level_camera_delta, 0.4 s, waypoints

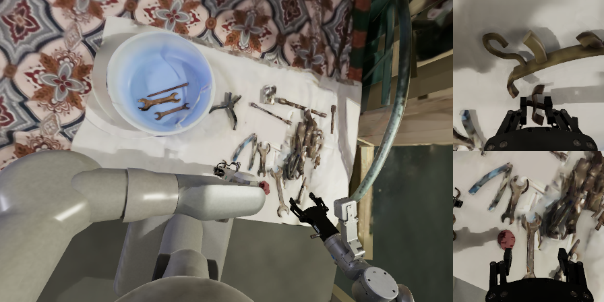R 364 561 -140, -12 80 58, 98 0 20, 64. L 139 700 -51, 3 99 14, -98 0 21, 23. Camera 713, 21 98 2, 98 -21 0

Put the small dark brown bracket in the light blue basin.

R500500500500500500501 L471393554520470466477
